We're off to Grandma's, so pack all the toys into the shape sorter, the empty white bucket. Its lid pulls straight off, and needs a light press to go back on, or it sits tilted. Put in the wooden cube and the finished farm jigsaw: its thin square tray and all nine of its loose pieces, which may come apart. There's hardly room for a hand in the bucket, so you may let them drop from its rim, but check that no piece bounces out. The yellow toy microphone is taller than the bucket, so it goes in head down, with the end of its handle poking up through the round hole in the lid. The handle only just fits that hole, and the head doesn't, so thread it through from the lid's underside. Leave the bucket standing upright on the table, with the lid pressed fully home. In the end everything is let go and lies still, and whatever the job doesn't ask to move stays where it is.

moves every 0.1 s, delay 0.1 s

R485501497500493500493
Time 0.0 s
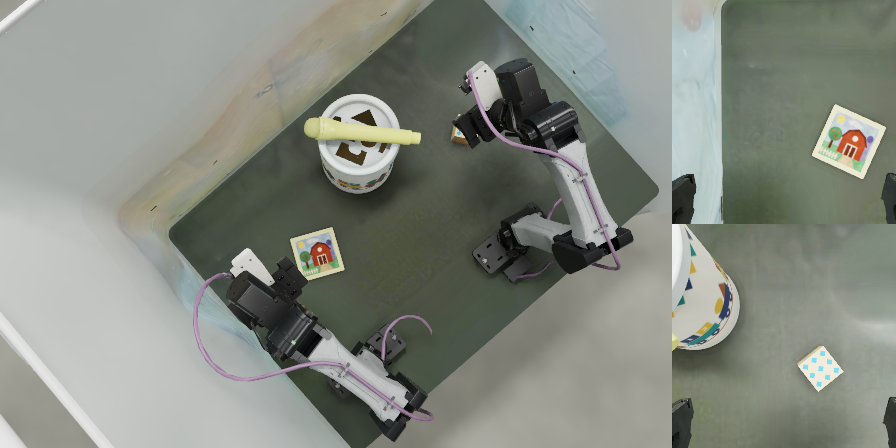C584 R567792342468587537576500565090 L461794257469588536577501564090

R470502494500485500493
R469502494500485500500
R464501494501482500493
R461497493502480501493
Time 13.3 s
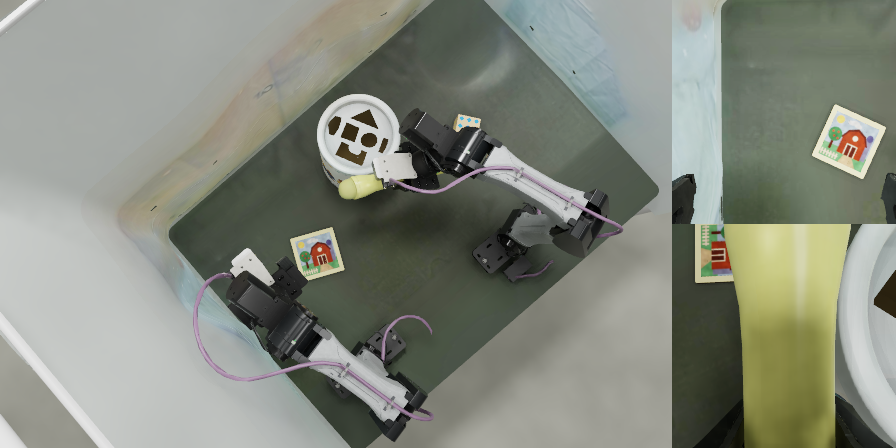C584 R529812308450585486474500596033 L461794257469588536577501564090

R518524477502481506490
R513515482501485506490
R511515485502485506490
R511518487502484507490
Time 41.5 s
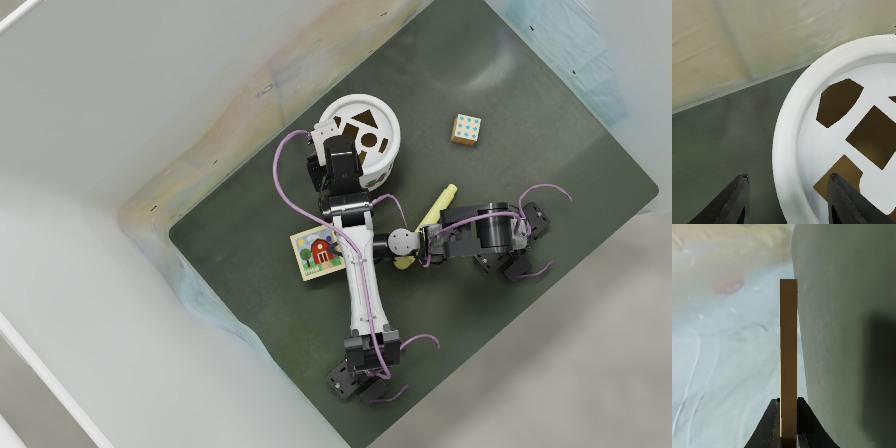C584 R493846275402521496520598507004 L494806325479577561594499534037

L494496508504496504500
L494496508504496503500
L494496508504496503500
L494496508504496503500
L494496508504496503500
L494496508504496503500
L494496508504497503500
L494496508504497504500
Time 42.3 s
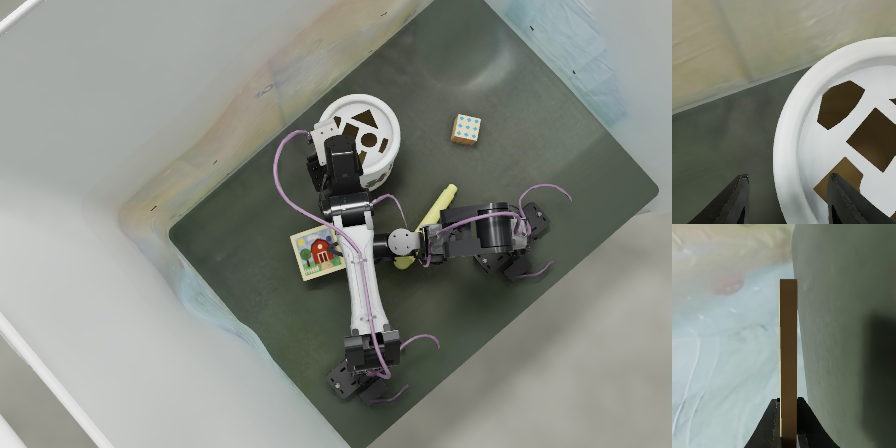C584 R493846275402521496520598507004 L494806325479577561594499535037

L494496508504497504500
L494496507504497504500
L494496507504497503500
L494497507503497503500
L494497507503497503500
L494497507503497503500
L494497506503497503500
L494496506503497504500
L495496506503497503500
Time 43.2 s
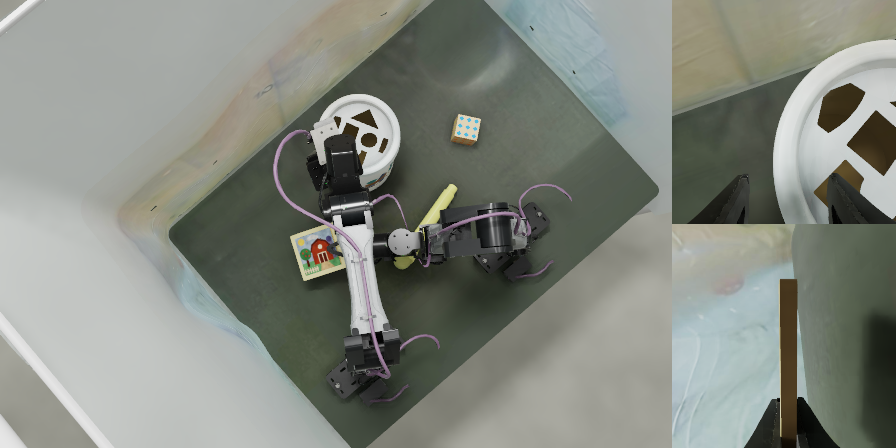C584 R493846275402521496520598507004 L493806326478576561594499535037

L495496506503497503500
L496496506503497503500
L496496506503497503500
L496496505503498502500
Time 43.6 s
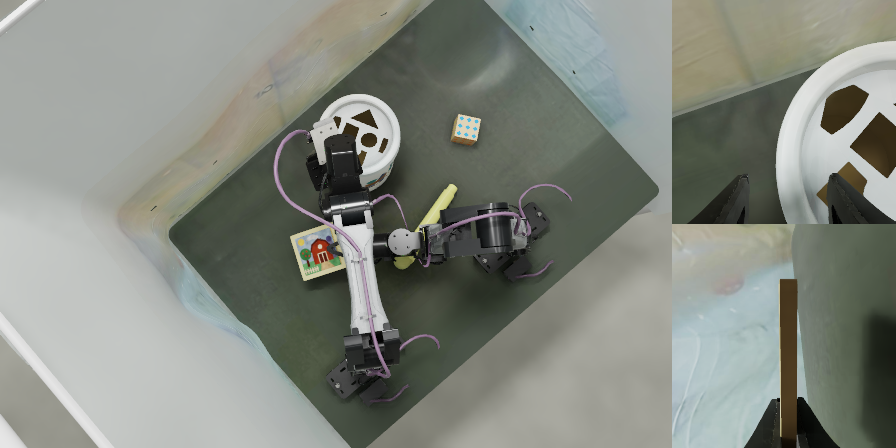C584 R493846275402521496520598507004 L493806326477576561593500536037

L496496505503498502500
L496496505503498502500
L496508510504498502500
L495520514503498502500
L495528513503498502500
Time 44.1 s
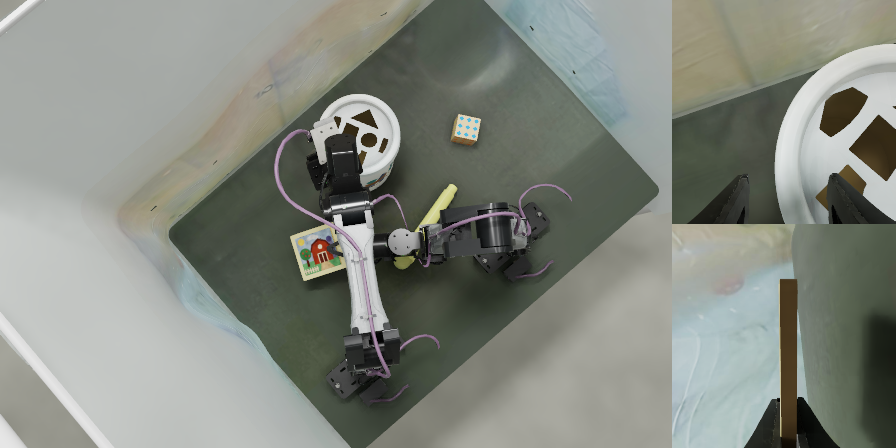C584 R493846275402521496520598507004 L493807327477576561593500536037

L496530512503498502500
L496521509504498502500
L496512509505498502500
L496509507504498502500
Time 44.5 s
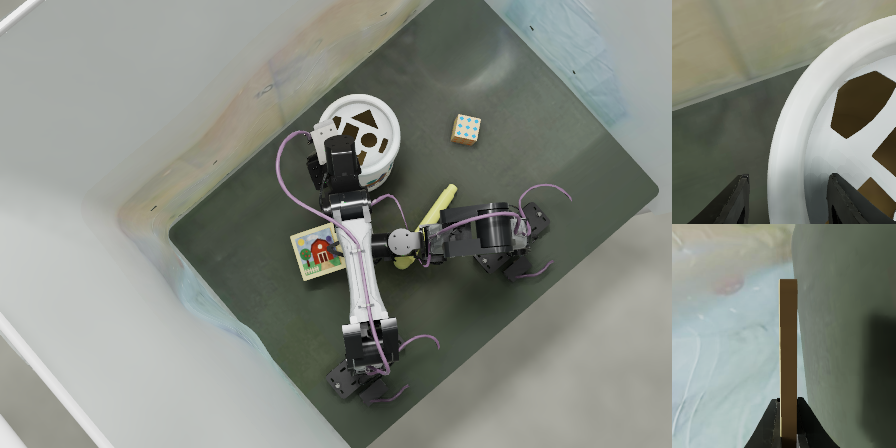C584 R493846275402521496520598507004 L493816328477576561593500536037

L497512504502498502500
L497512501
L498512498
L498512497497498501462
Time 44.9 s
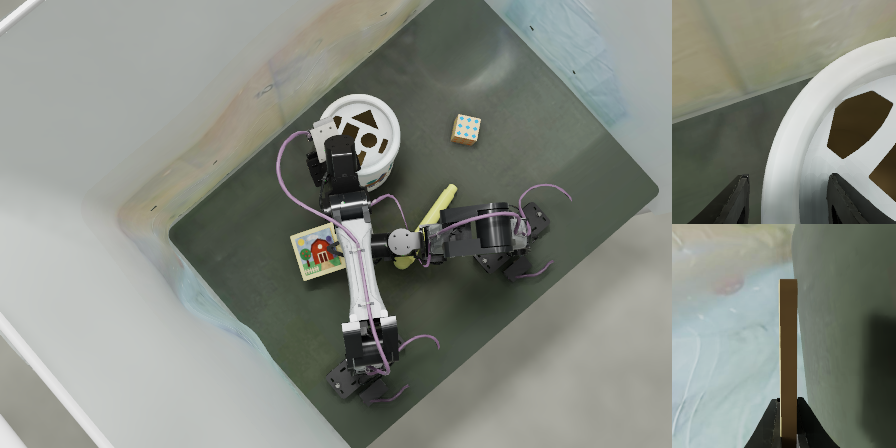C584 R493846275402521496520598507004 L492816331476572565593498536037

L498512496497498501463
L499513495496499500483
L501513496496499500484
L501513496496499500484
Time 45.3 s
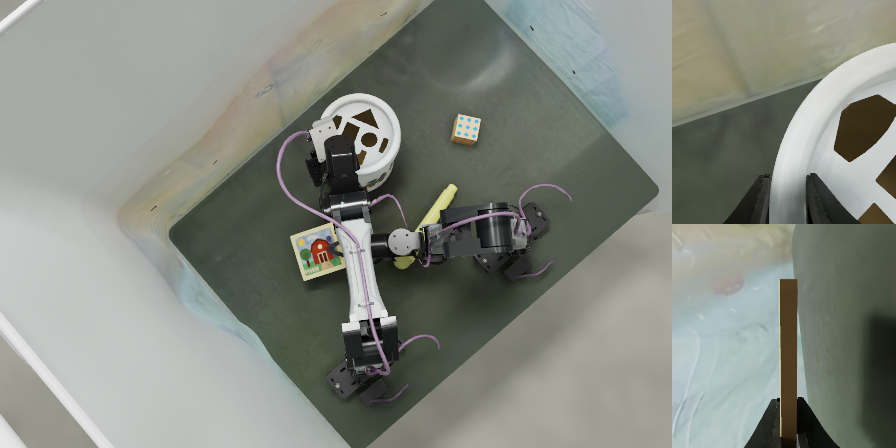C584 R493846275402521496520598507004 L492816331475572565593499537016

L501503496497499500490
L501493496496499500490
L501471496496499500490
L501451497
L501455497
L501473496
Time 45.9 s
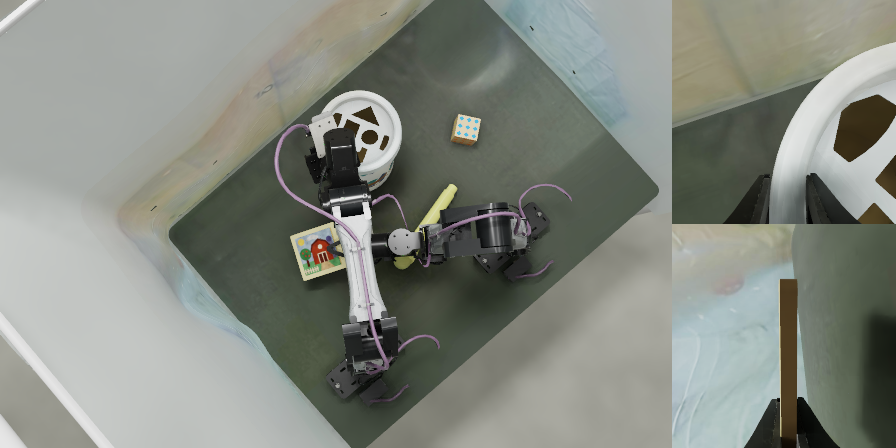C584 R493846275402521496520598507004 L492807331475573563593500537016

L501498494
L501504495
hold
L500497502
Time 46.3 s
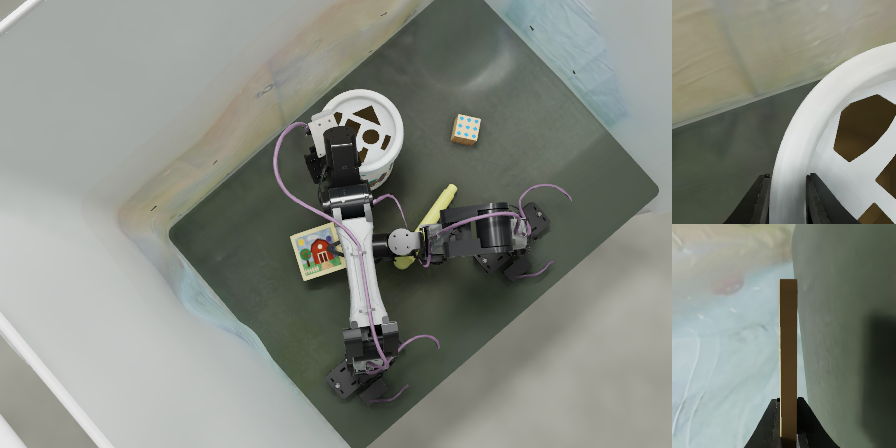C584 R493846275402521496520598507004 L492804329475575561593501537016

L500496503
L500496503
L500496503503499501490
L500496504503499501490
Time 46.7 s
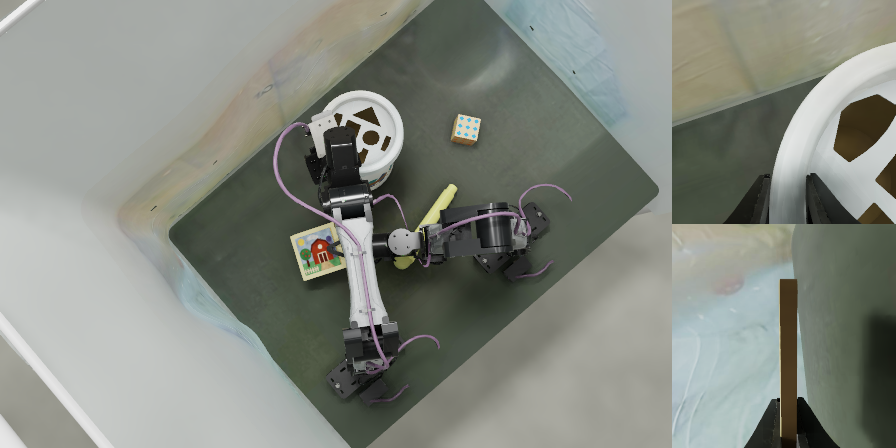C584 R494846275402521496520598507004 L492804329475576561593501537016

L500496504503499501490
L500496504503499501490
L500496503503499501490
L500496504503499501490
L499496503503499501490
L498495503503499501490
L498495503503499501490
L498495503503499501490
L498495503503499501490
L498495503503499501490
L498496503
L498497502
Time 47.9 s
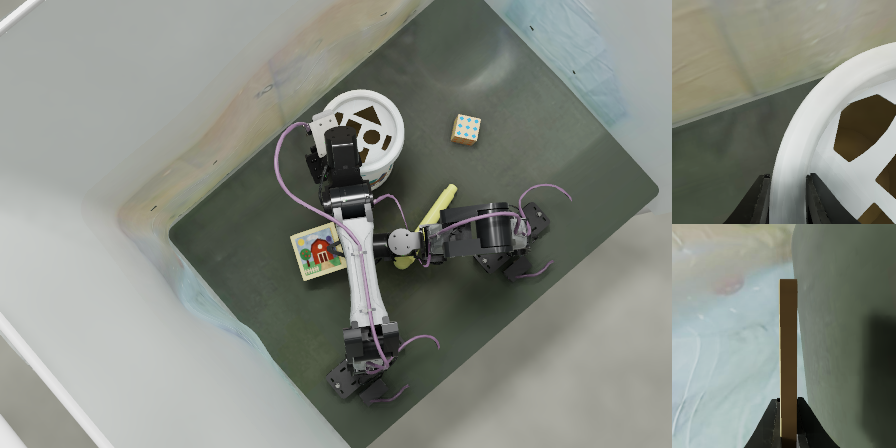C584 R494846275402521496520598507004 L492804330476575562593501536016

L499497501
L499497500
L499498500
R500485501 L488494490501497500490
R501470503500501500496 L477491481501496500490
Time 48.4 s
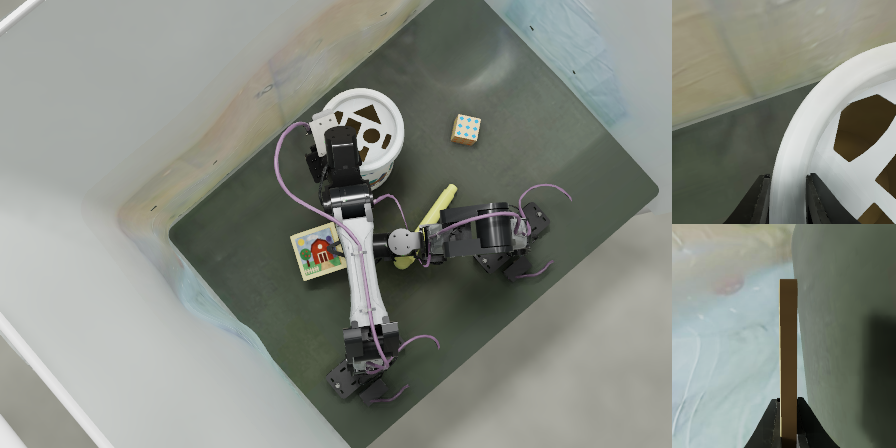C584 R494846275402521496520598507004 L492804330475574562593500536016

R502457503 L468487473501494500490
R502471502 L474483476502495501490
R507485509500506496496 L475479475503497501490
R511493516501510493496 L477481473501498501490
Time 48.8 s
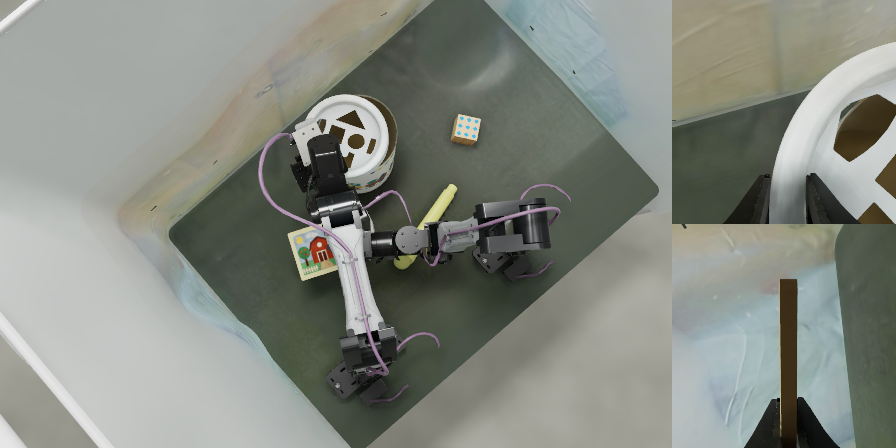C584 R494830275401513497513599507004 L483803325471574560590500543016

R515484522501514495496 L472484468500497500490
R512485519500512496496 L477487474
R512486521500513496496 L478487472500498500490
R513491524500514493496 L479487472500499500490
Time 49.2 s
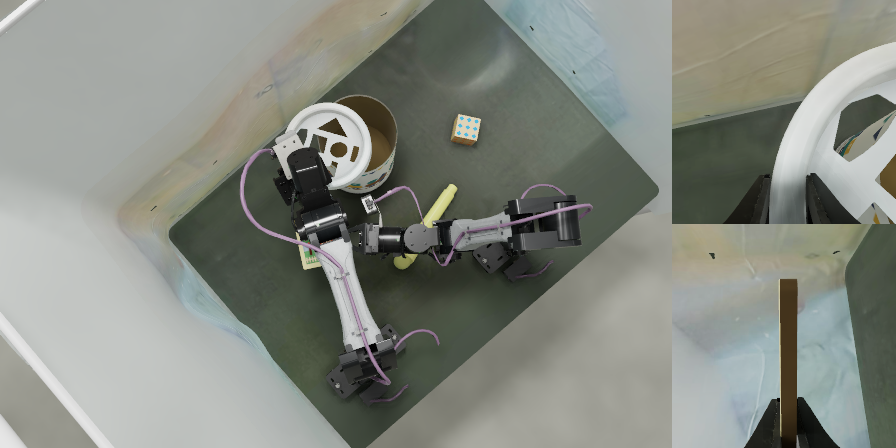C584 R497821280401512507512599507004 L474799318467574559588501548016

R516484528500515494496 L475487468500498500490
R512486521499512496496 L480487474
R511487524499512495496 L480487473500498500490
R510487528499513494496 L480487473499499499490
